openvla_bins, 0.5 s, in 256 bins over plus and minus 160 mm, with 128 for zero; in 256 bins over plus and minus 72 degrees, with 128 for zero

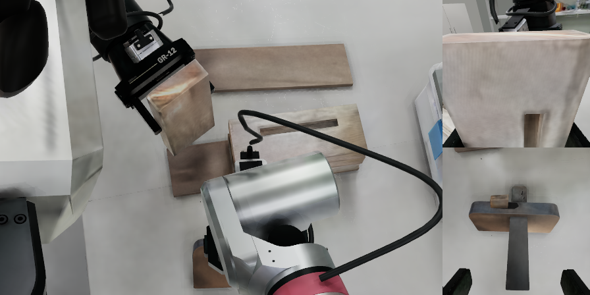R 42 141 833, 0 38 93, 100 -6 2, 85. L -58 -59 901, 62 77 -13, -78 61 -15, 81. Camera 988, 0 -38 -93

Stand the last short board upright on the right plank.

128 128 128 128 128 128 255 138 156 153 122 124 123 204
